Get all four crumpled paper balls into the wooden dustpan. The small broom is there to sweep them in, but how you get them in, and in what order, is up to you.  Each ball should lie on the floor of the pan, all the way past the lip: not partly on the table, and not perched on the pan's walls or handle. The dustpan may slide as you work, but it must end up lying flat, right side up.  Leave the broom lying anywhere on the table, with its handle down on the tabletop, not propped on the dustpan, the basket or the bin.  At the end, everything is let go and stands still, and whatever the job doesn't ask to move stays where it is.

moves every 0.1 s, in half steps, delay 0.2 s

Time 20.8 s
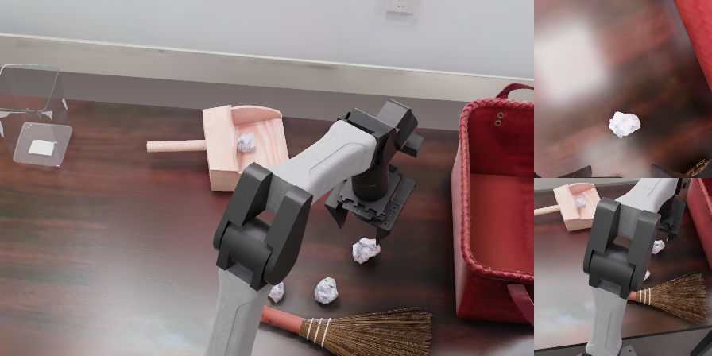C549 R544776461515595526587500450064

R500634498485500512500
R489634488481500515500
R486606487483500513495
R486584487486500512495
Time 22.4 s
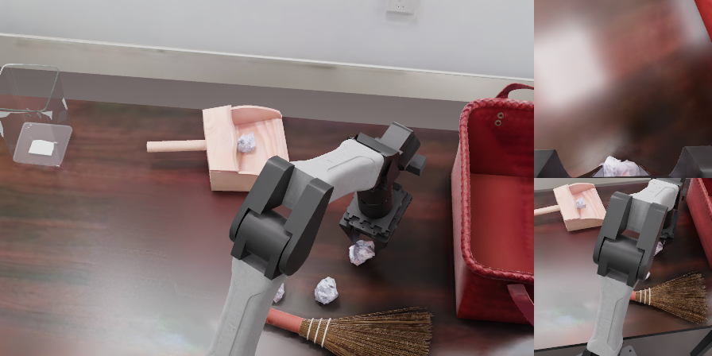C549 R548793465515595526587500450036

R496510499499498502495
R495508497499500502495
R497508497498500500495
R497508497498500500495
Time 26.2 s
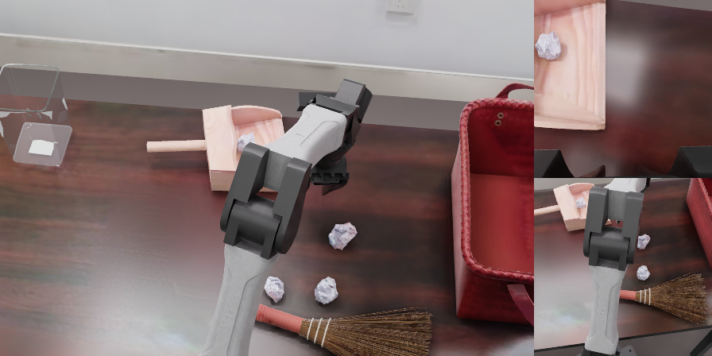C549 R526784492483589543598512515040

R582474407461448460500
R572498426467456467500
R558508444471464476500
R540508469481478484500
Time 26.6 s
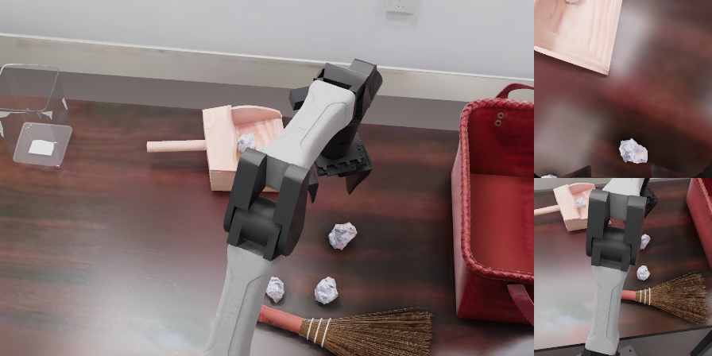C549 R533772477488597522593503536065

R528508487491488490500
R521506495496494493500
R516506496497496497500
R514506497
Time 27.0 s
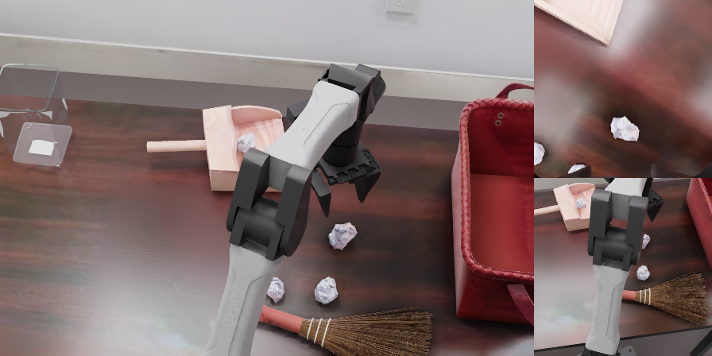C549 R537773472493599513588500547065

R512506497
R510506498
R506506499
hold
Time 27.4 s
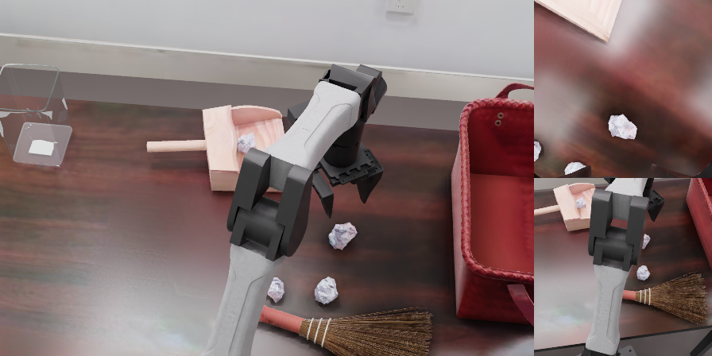C549 R538773471494599512588499548065

hold
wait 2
R498508499498484500500
R493518498496468501500
R490526501496444501500
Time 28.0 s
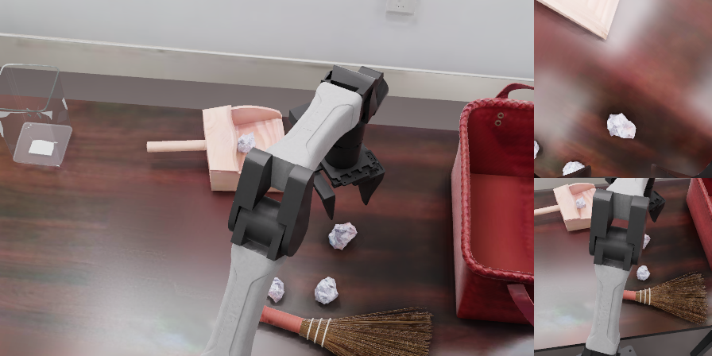C549 R539774471494599512587500549065

R485534500494426501500
R484538496492414502495
R485534498494406501495
R484532500494406501500
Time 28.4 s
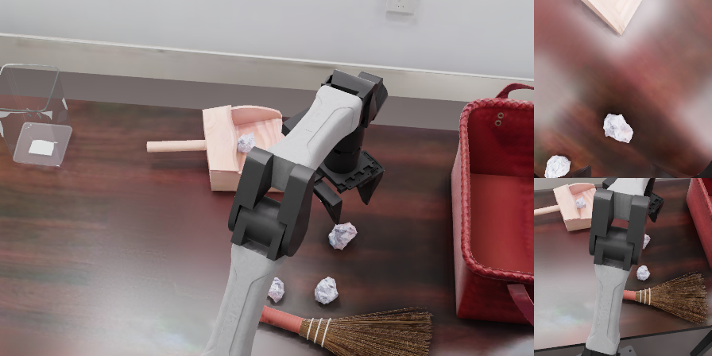C549 R540777471492599509573499568064

R482530501497408503500
R480532503499428502500
R478538502497446503500
R475554498497466503495
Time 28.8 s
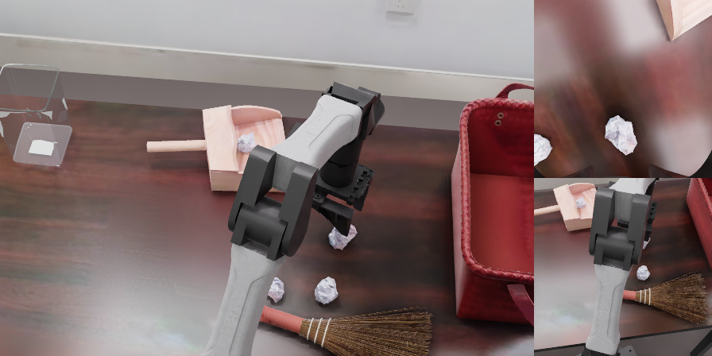C549 R541783471489599502538502592060

R472574497495480505495
R468570489491488506495
R470558487491492506495
R479532489495496505495
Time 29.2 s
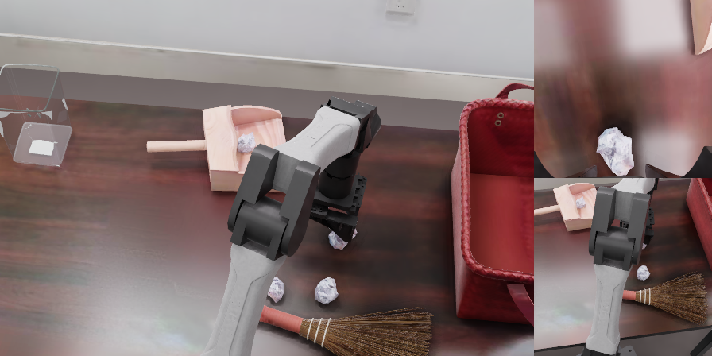C549 R541791473489599502523500597054

R488512493497498503495
R488506493497498503495
R488506493497498503495
R486506493497498503495
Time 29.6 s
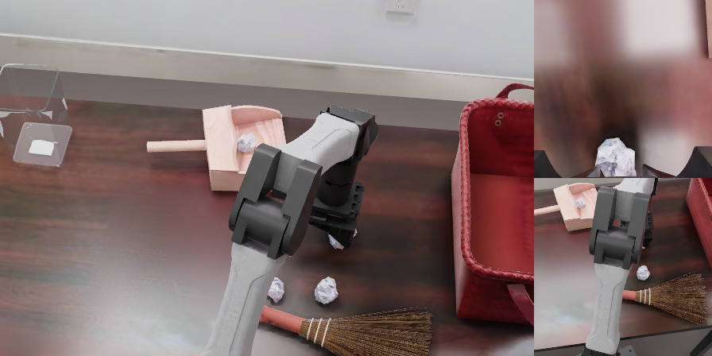C549 R541794473489599501522501598043

R484506494497498503495
R484508496497498503495
R488508493497498503495
R488506493499498502495
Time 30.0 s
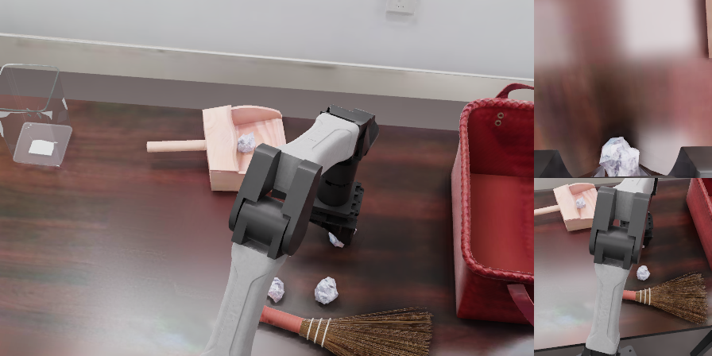C549 R541794473489599501522501598034

R488506493497500503495
R491504496499500502495
R494500500500500500495
R496500499500500500495
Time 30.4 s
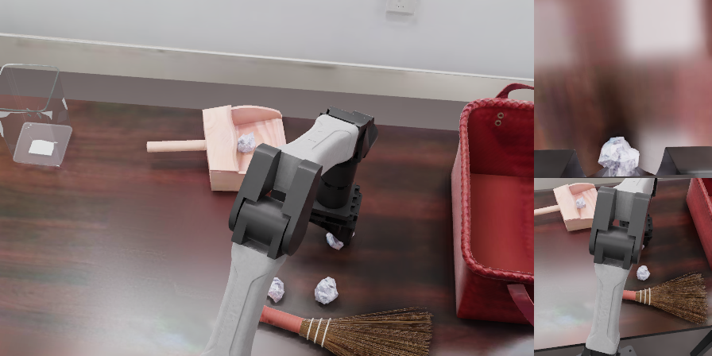C549 R540795472488599500521502598024

R498498499500500500495
R498498499500500500495
R498498499500500500495
R498498499500500500495
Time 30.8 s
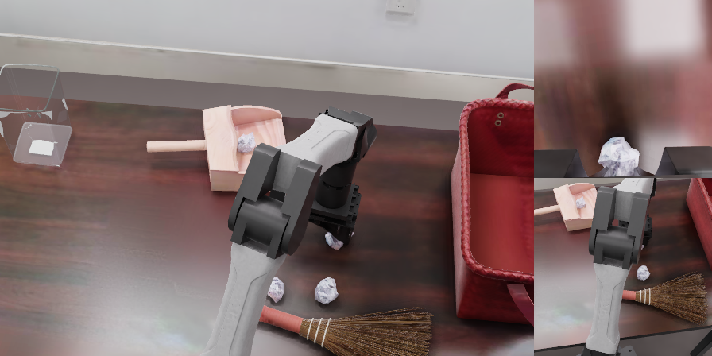C549 R540795472488599500521503598022

R498498499500500502508
hold
hold
hold
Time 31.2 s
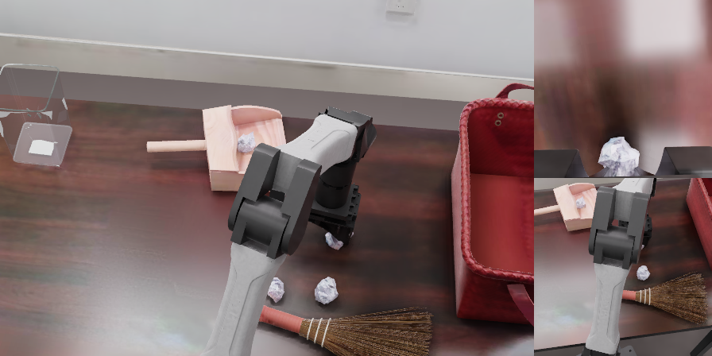C549 R539795472488599500521503598022

R502460508506500499500
R506422515511500495500
R510404522515508500500
R518392539521516501500
R498392581530534513500
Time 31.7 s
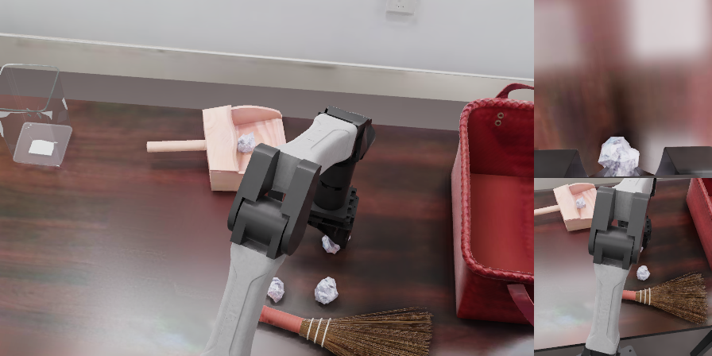C549 R538793469485599495521508597022

R474404608534552527500
R455442631535564541500
R438486638531570550500
R425508635527572557500
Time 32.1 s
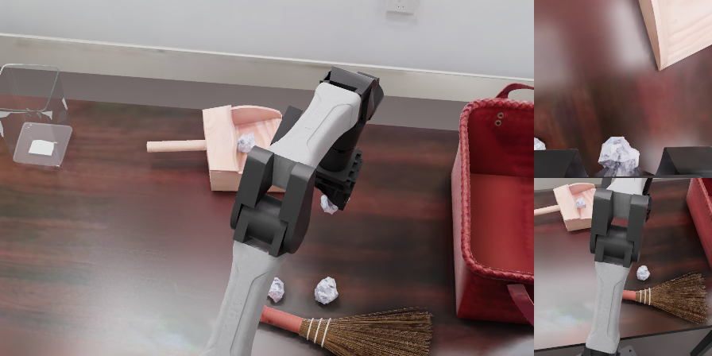C549 R536776480479597511535497593022

R425506635526574560500
R424490633528576561500
R425480626526576561500
R427496601516570562500
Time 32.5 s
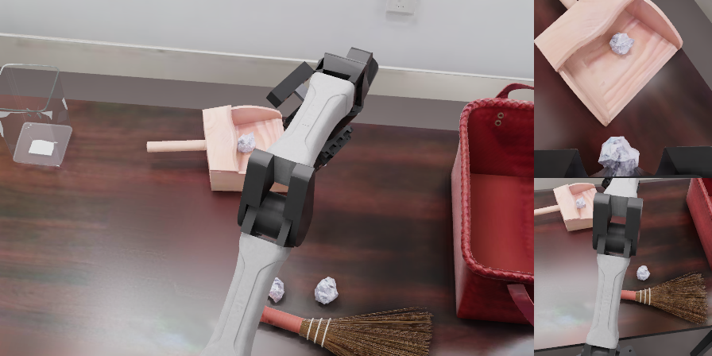C549 R526776503465586538565494576022

R429512576508562562500
R440522565502546547500
R450520562498532532500
R450526564499520519500
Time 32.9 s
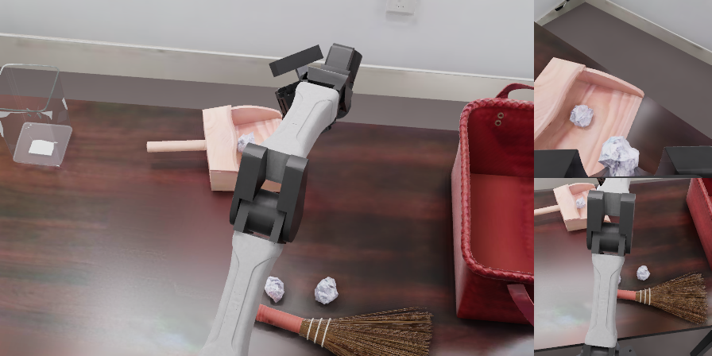C549 R516781522461569561586504551022

R446554565499512511500
R445560545496510507500
R451550527495510503500
R468532512494510501500
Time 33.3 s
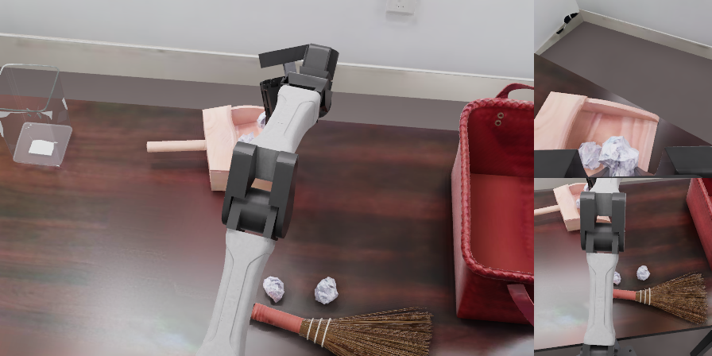C549 R505785531458565564589513545022

R482532503492510500500
R501516504497510497500
R512506507499510496500
R514500507501508496500
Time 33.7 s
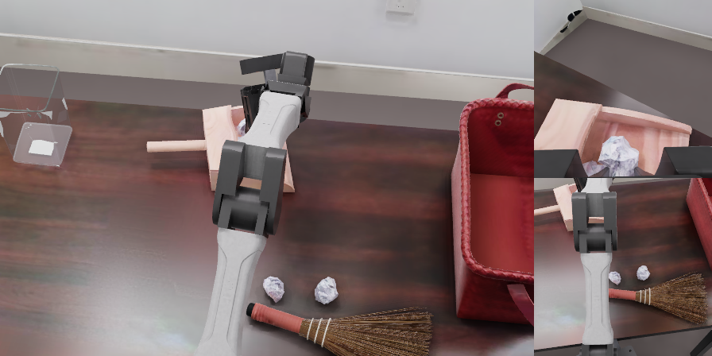C549 R497791532457566562588516544022

R515492509503508495500
R515492509503506495500
R515490509503506497500
R513490509503506495500
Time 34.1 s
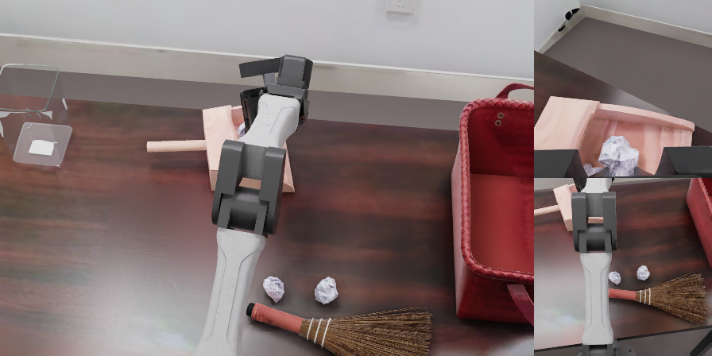C549 R497793532458566562589517543022

R512490507503504495500
R510490506
R508490506
R508490506
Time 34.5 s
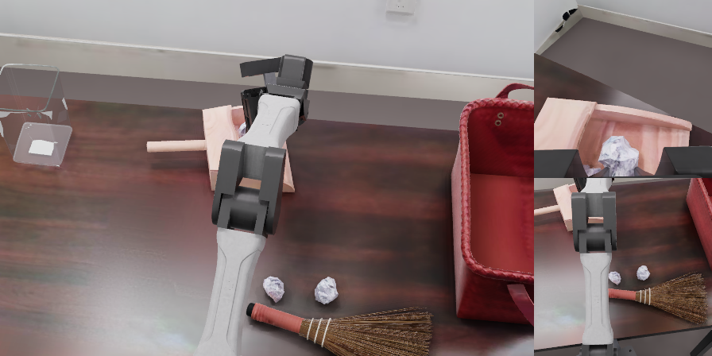C549 R497793532459567562590516541022

R508490506
R506490507
R503490505
R499490504
R496494501
R494496500
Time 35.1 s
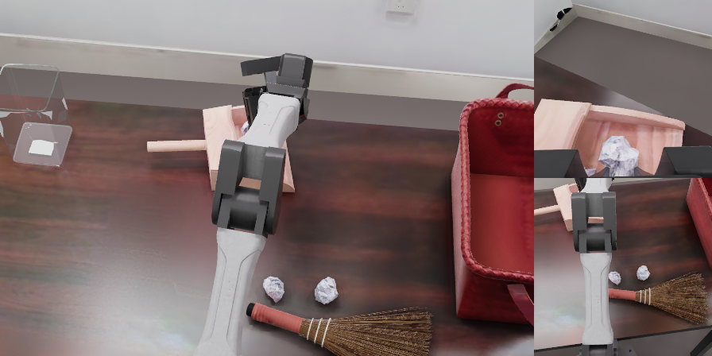C549 R499792533462567563591514540022

R494498500
R494500500
R496498499
R496500499
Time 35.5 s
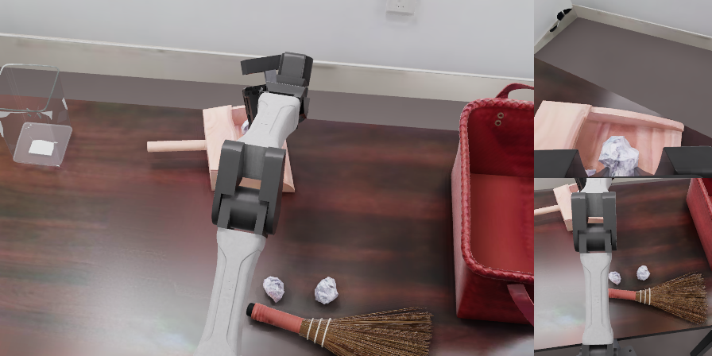C549 R499792533462567564591514540022

hold
hold
hold
hold
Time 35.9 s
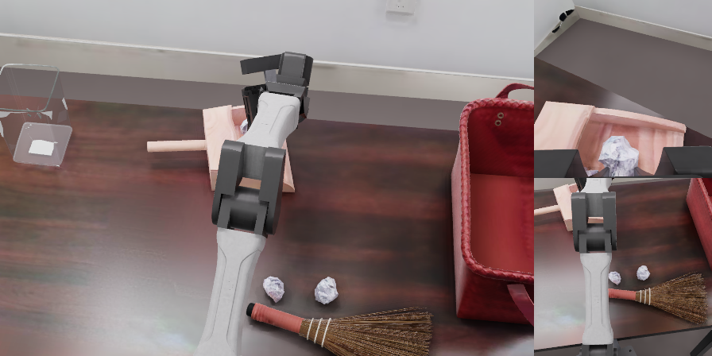C549 R498792533461567563590515541022

hold
R500500502500500500526
R501496504502500500526
R501492506502500500514
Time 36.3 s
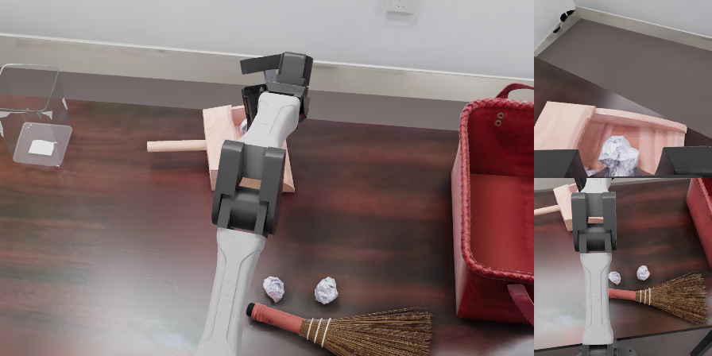C549 R498792533460566563590515541027

R502488508504500499500
R520482489502502500500
R535482466498504500500
R546458437496504501500
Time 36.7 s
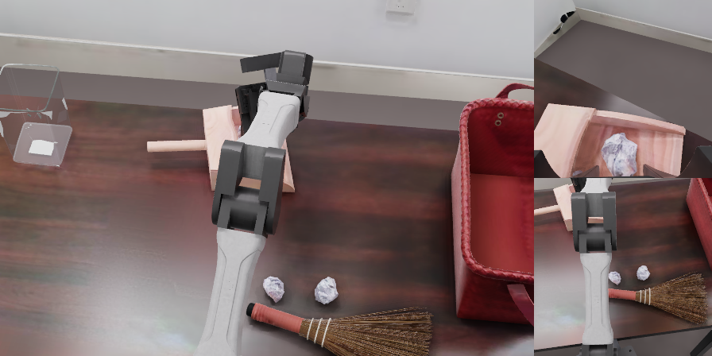C549 R498791534460566564590514541048

R557434415496506499500
R552426390485508491500
R542432372478508485500
R523464356470508481500
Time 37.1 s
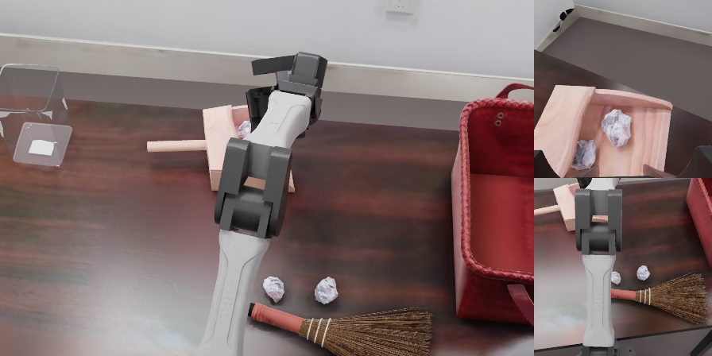C549 R504785524461568562591517538048

R517494347465510476500
R518516336459512475509
R522522334456514472509
R523518333458516472510
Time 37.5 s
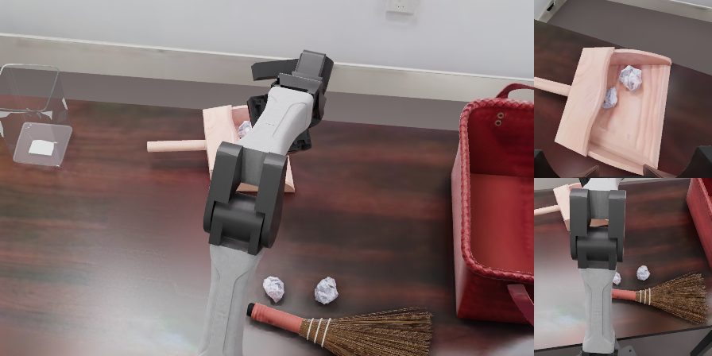C549 R505775501467579552593516534050

R525512333460516471500
R523510331458514472507
R521510332457514470500
R520512344460512471500
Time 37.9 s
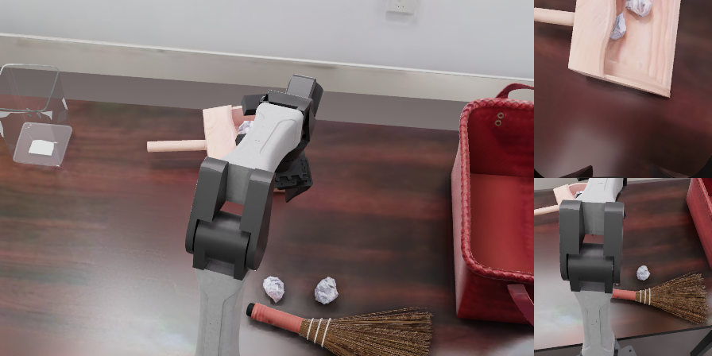C549 R505775475479591535596513526062

R519512355463512474500
R515512389470510479500
R513514414475508484500
R513514447482506488500
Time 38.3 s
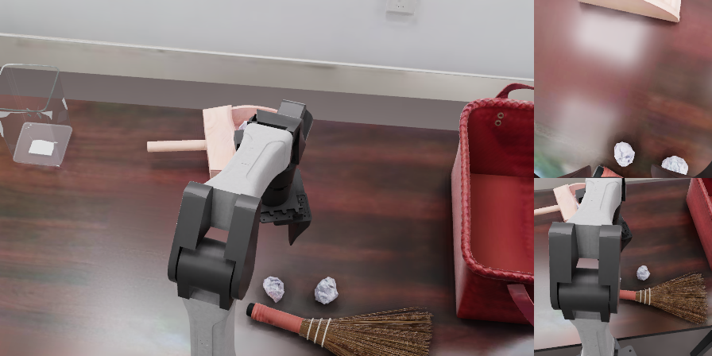C549 R506774452490598518598506521065

R509514463485506491500
R508514473490506494500
R504514474491506496500
R502514475491506496500
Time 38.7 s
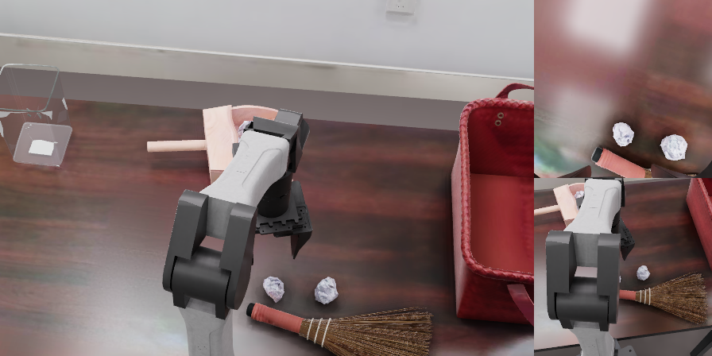C549 R507774447495599513598503520065

R502514477491506496500
R504510483493504498500
R501506489
R500502494
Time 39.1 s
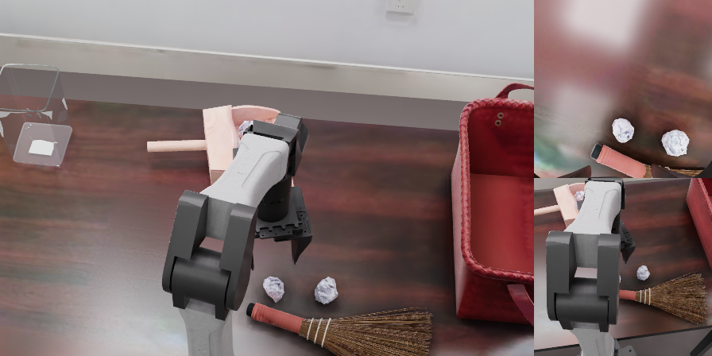C549 R507776444496599511598502519065

hold
hold
hold
R500522498496500501500
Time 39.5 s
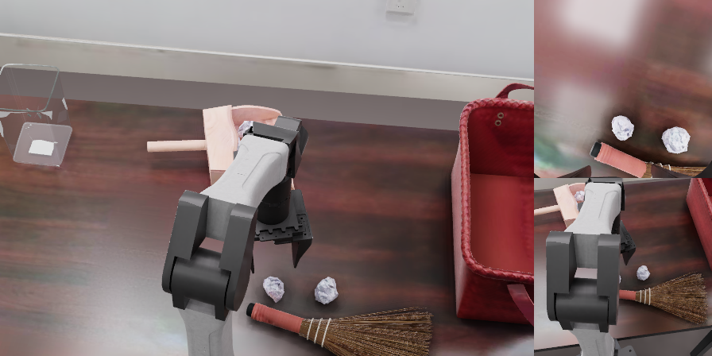C549 R507776443497599510598501518065

R498546499494500501500
R495574505494498501495
R494592510494498501495
R491594506493498504495
R490586501491498504500
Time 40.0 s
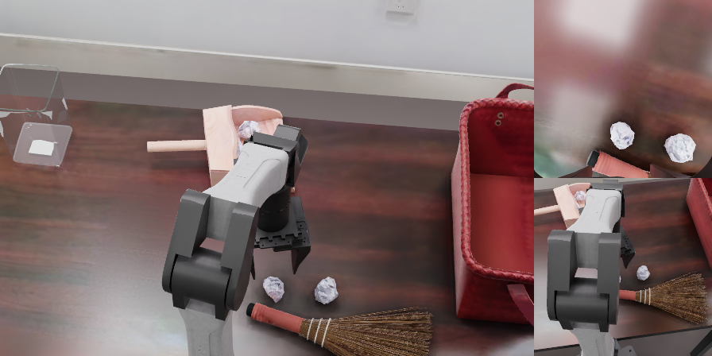C549 R507782444497599511598501518061

R490562502493496504495
R491546504495496503495
R495524505498498500495
R500510508500500500495
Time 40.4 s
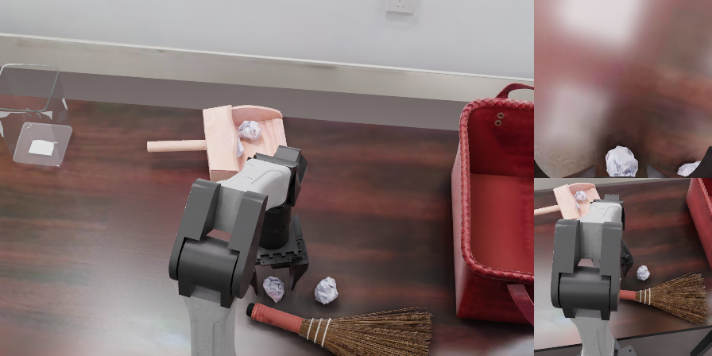C549 R507794444497600509599502517054

R500508506500500500495
R500508506500498500495
R498508507500498500495
R498508507500498500495
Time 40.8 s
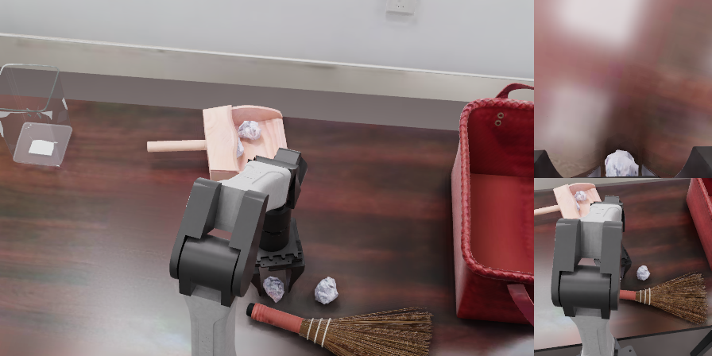C549 R507794444497600509599501517046

R498508507500498500495
R498508507500498500495
R499508504498498500495
R499506502498498500495
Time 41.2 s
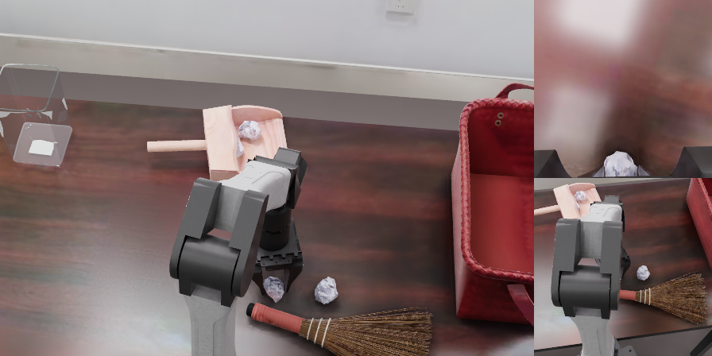C549 R508794445497599510599501517035

R498506500498498500495
R499504502498498500495
R499502502500498500495
R499502502500498500495
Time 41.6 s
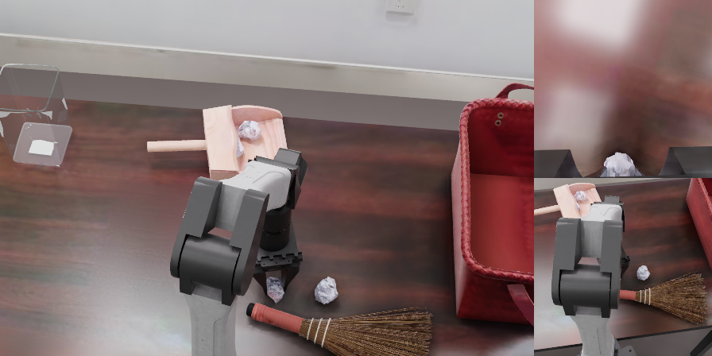C549 R508795445497599510599501517027

R499498502500500500495
R499498502500500500495
R500498502500500500495
R500498502500500502508
